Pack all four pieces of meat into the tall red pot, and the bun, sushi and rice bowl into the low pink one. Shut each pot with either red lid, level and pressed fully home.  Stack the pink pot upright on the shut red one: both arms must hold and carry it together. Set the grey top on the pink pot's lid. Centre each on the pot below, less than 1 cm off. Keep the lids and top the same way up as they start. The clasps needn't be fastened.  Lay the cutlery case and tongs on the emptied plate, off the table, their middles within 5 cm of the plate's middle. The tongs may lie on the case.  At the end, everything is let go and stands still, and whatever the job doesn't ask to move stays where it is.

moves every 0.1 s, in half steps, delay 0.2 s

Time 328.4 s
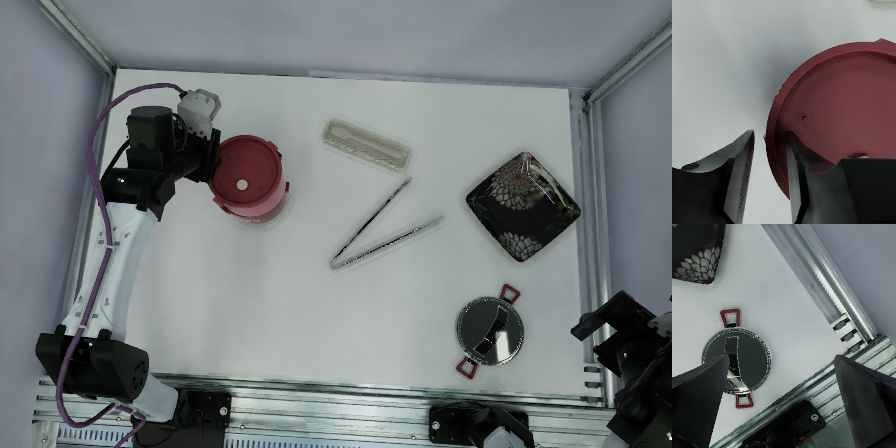C578 R612686249540576550578500438089 L440705331526574562592500462027

L500398504
L500400500
L498432492494498500500
L497458488490498500500
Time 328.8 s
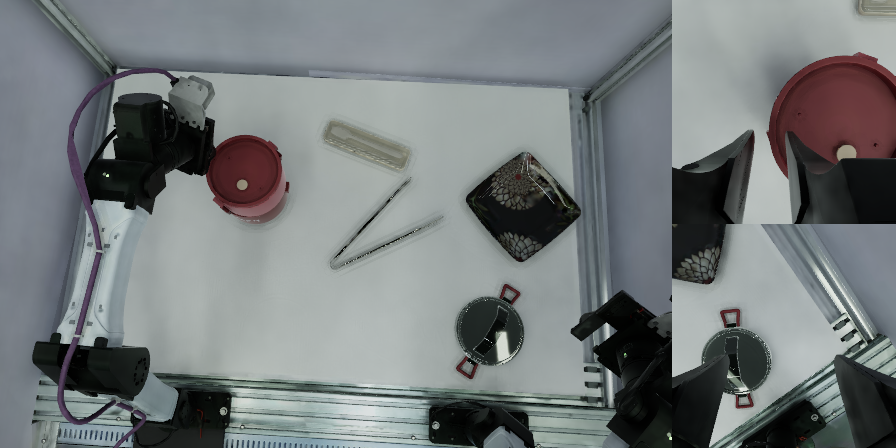C578 R612686249540576550578500438089 L440692332526573563592500462027

L497488484488498501500
L498498490490498500500
L498502494492498500500
hold
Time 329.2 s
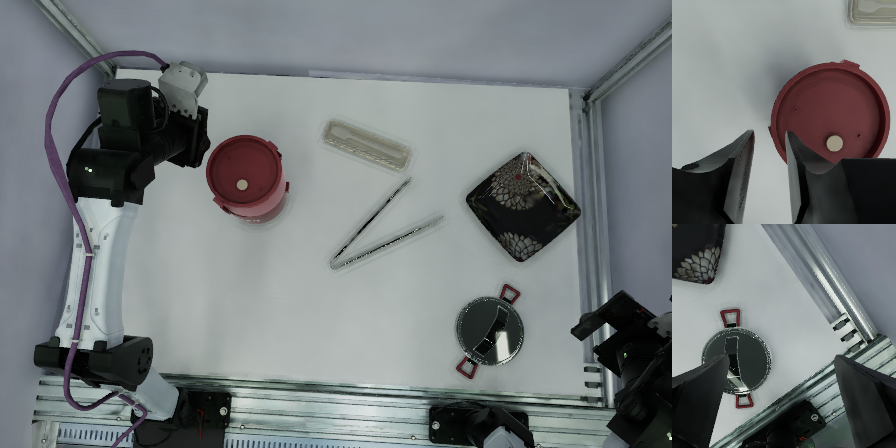C578 R612686249540576550578500438089 L440685331526574562592500461027

L498494502
L498490504
L498490504
L500490504
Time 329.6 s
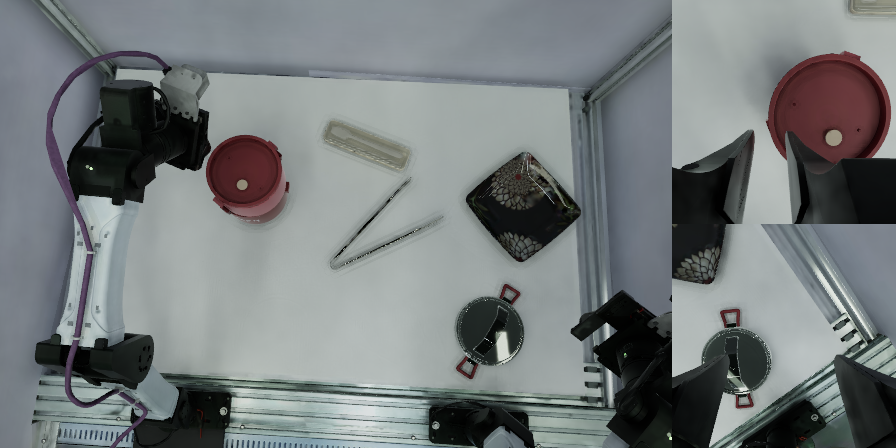C578 R612686249540576550578500438089 L440686330526576560592499461027

L500490506
L498488506
L498488506
L500488506
L500488506
L506488504
L510488500504500500500
L533490488504502502528
L553494475506504502528
L574490462508506504521
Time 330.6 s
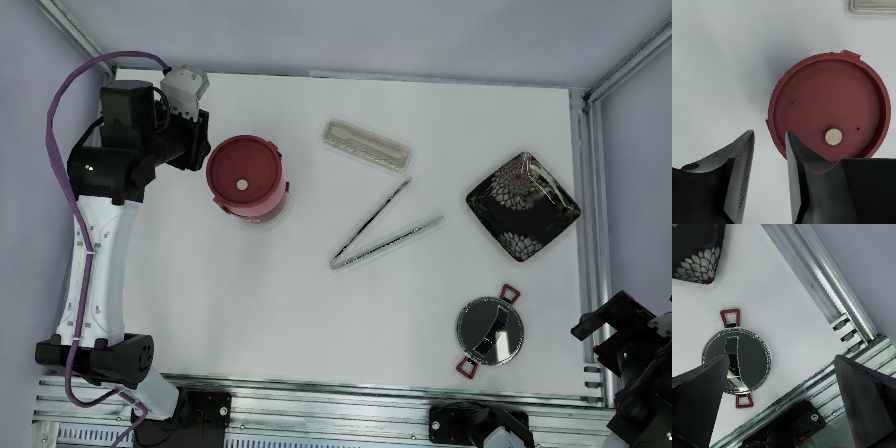C578 R612686249540576550578500438089 L440686330526576560592499461031

L588476456514508503500
L586460462520506501500
L582460466522504501500
L579468468520502501500
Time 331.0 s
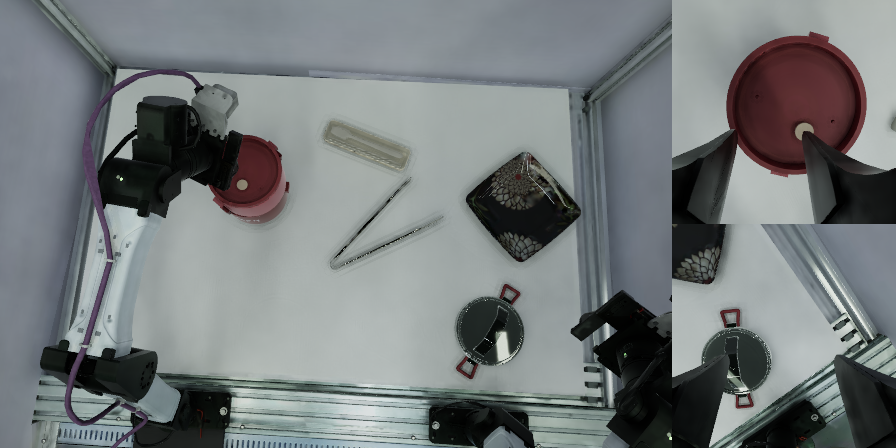C578 R612686249540576550578500438089 L452691322528578556589500454055

L580476466518502501500
L559476477516500499500
L559476477516500499500
L561472477516500497500
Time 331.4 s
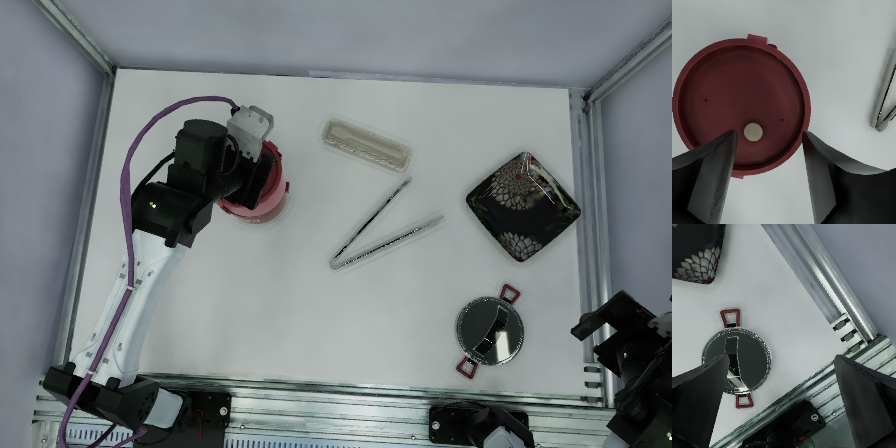C578 R612686249540576550578500438089 L464691316531576557586503449055

L575476468516502497500
L565474473516502497500
L563476473516502495500
L561478475516500495500
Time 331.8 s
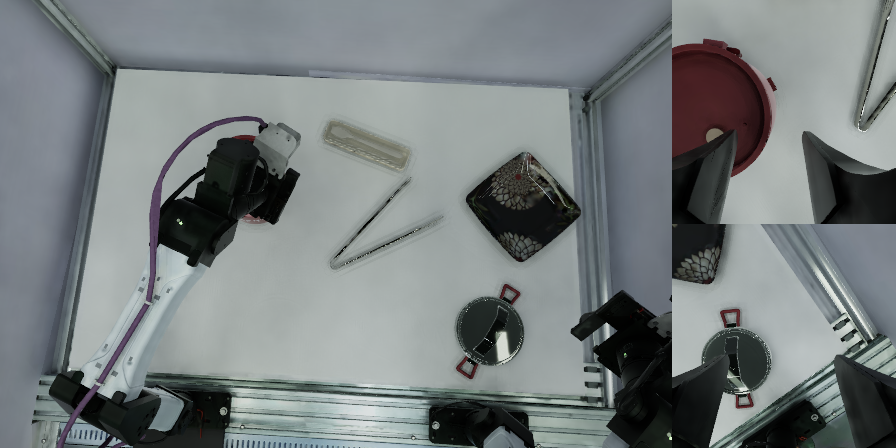C578 R612686249540576550578500438089 L473692310533575558584505445055

L573482468518502495500
L561478475516500495500
L563480475516500493500
L561480477516498493500
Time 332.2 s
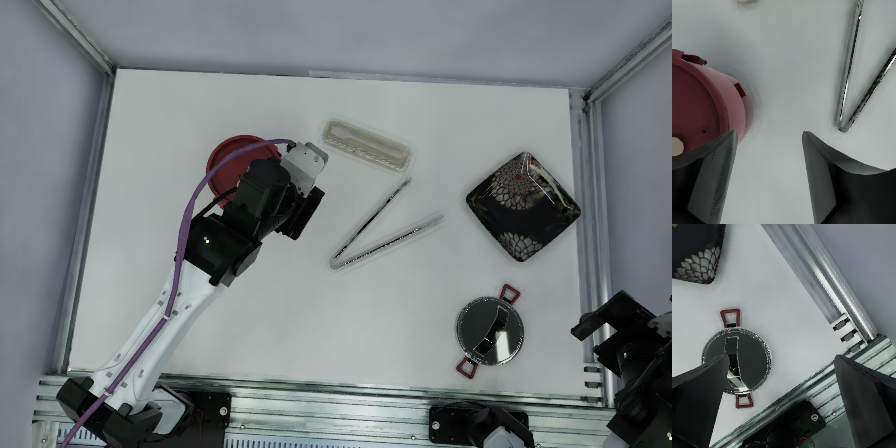C578 R612686249540576550578500438089 L483694305536573558581507441055

L571486471518500493500
L582488464518502491500
L586490462517504489500
L583486468517500489500
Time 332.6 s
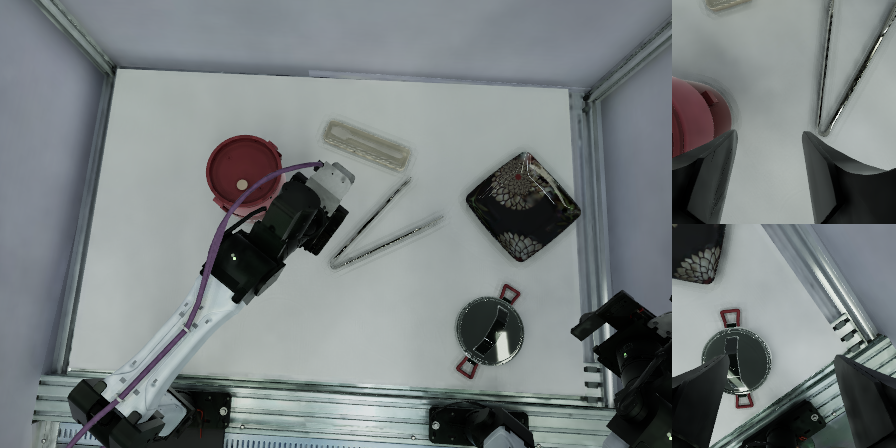C578 R612686249540576550578500438089 L493697299538572558578509438055

L583484470517500487500
L585486470517498487500
L587496470515498487500
L561498483512496491500
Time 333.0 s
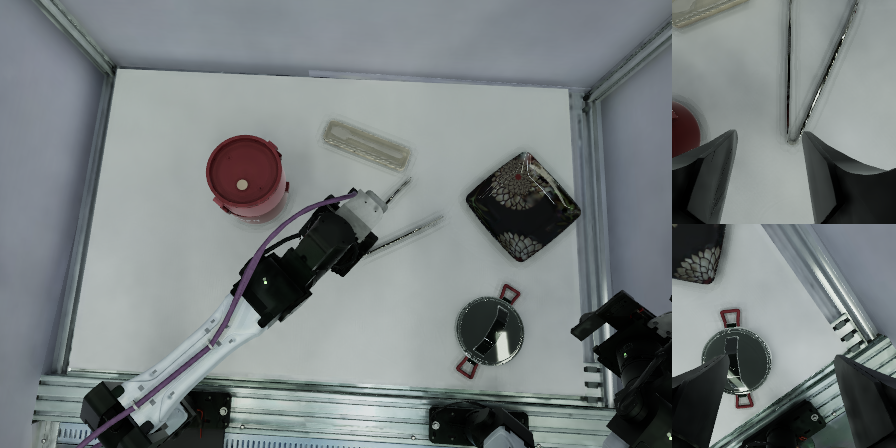C578 R612686249540576550578500438089 L506698291544568559574510433055

L565504483510496492500
L567510481508496494500
L581514472510496492500
L571508475508498492500
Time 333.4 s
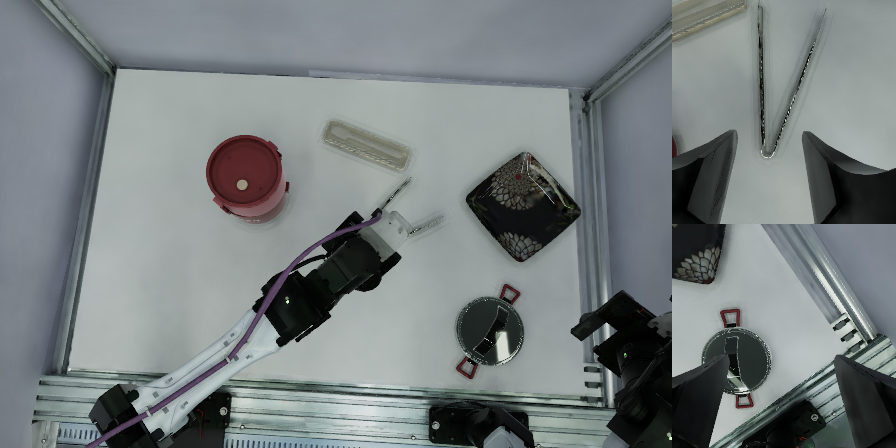C578 R612686249540576550578500438089 L515699286548564560572510431055

L573502476509496490500
L573496480509494488500
L587494474511494487500
L579492476509494488500
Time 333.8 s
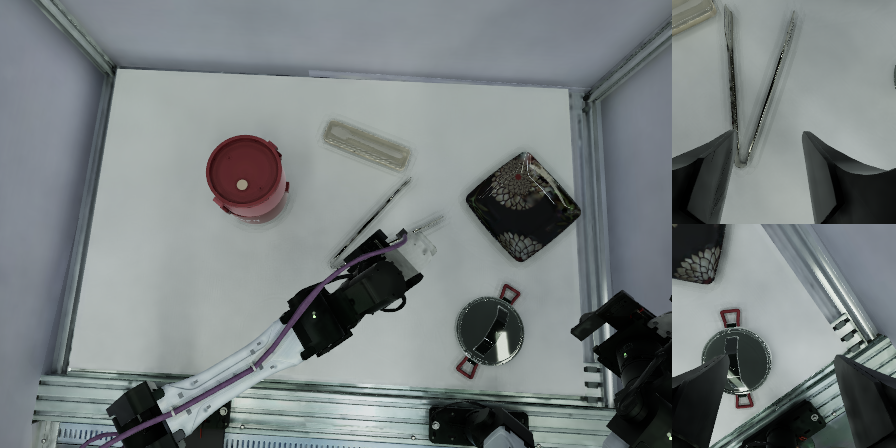C578 R612686249540576550578500438089 L525703280551563559569510429055

L585480476511494483500
L585472480513492481500
L595470477513492479500
L583474480511494481500
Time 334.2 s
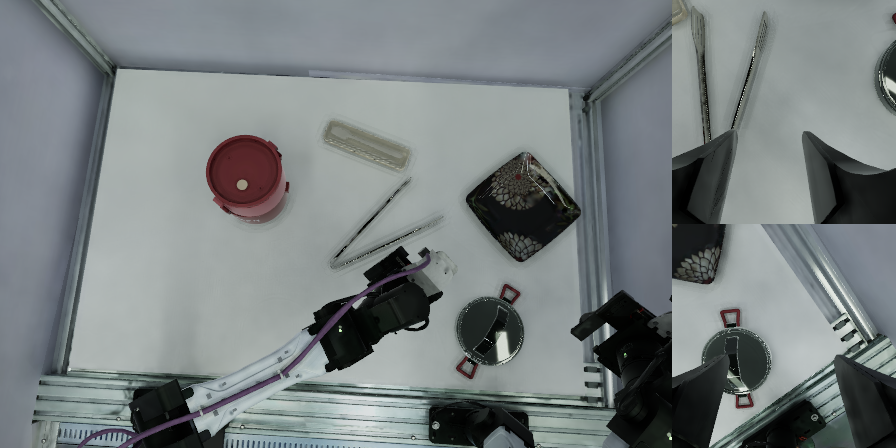C578 R612686249540576550578500438089 L534707274552562558568511427055

L583478474511494481500
L583478476509492482500
L595476471511490479500
L583474476509492482500
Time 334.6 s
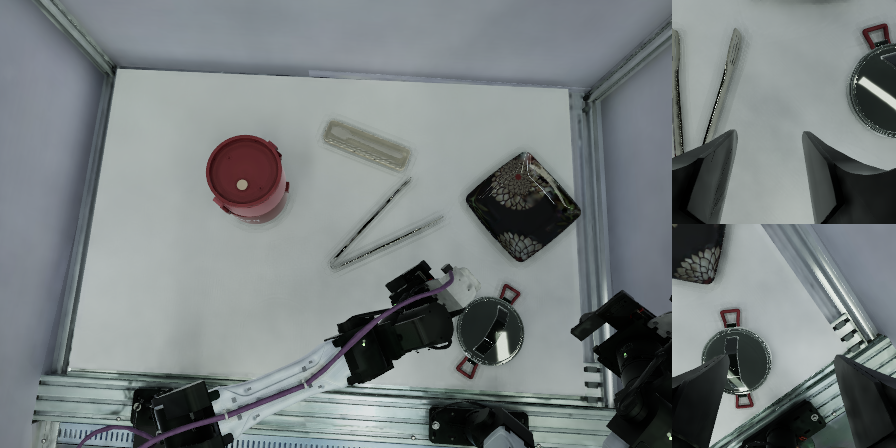C578 R612686249540576550578500438089 L544709269555559559567510427055

L579480472509492482500
L579482474509490482500
L591482470509490478500
L577480472507490480500
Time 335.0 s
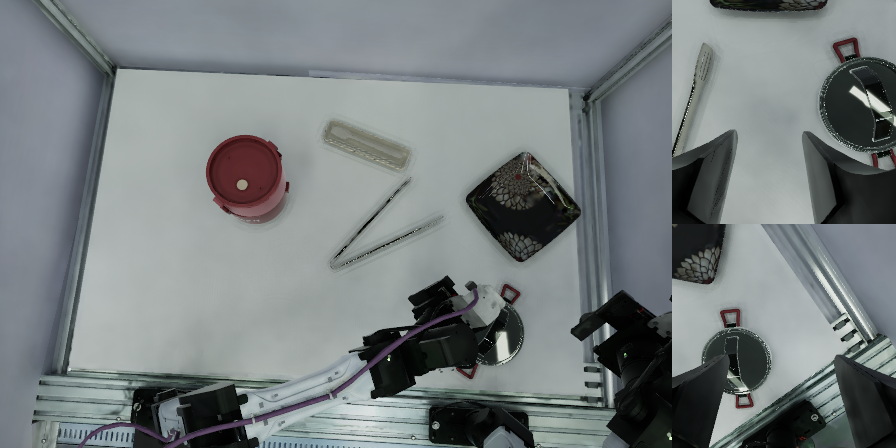C578 R612686249540576550578500438089 L555710263558555560567510426055

L577486468507490482500
L577486470507488480500
L587486470507488478500
L582500464505490482500
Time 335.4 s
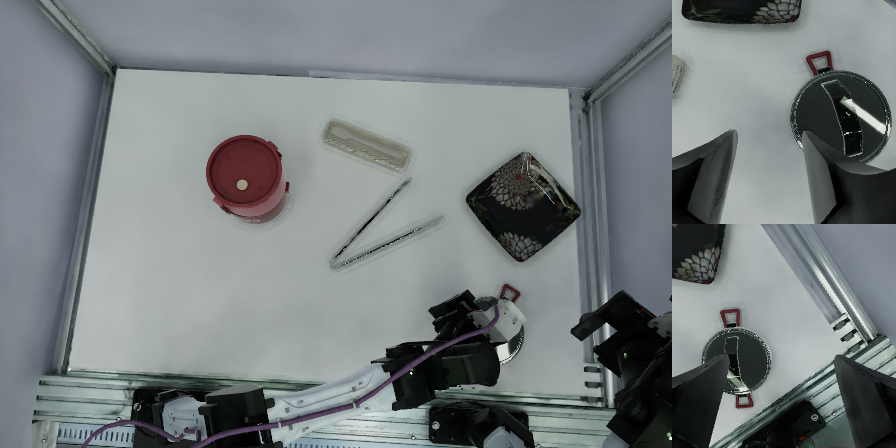C578 R612686249540576550578500438089 L565713258560552561567508426055

L570506467505490484500
L557502475505488484500
L543496482505488486500
L537490488505488486500
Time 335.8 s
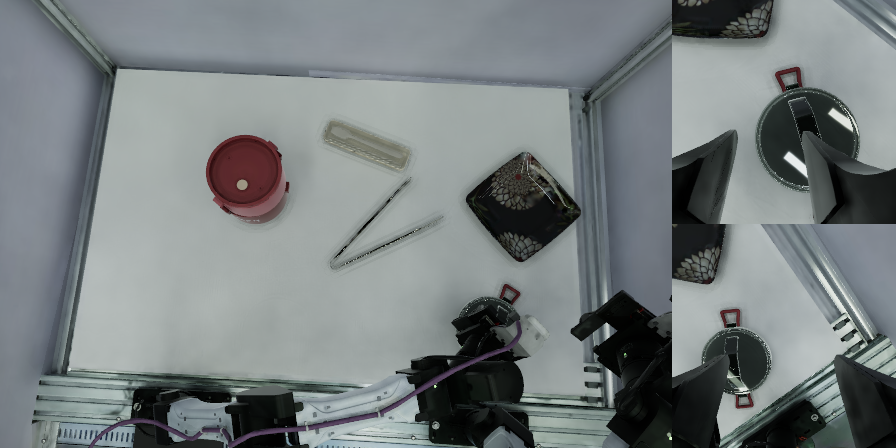C578 R612686249540576550578500438089 L576716253562548562568506427055

L534488490503490486500
L528488491503490486500
L526490491503492486500
L526490491503492486500
